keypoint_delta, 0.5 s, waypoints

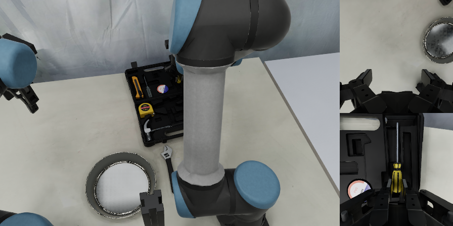R 43 822 824, -4 99 14, 96 0 29, 17. L -391 547 449, 0 100 -3, 87 -1 -49, 85. Camera 883, 0 80 61, 100 -1 0

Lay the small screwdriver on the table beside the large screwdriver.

R565475400531503472477501488
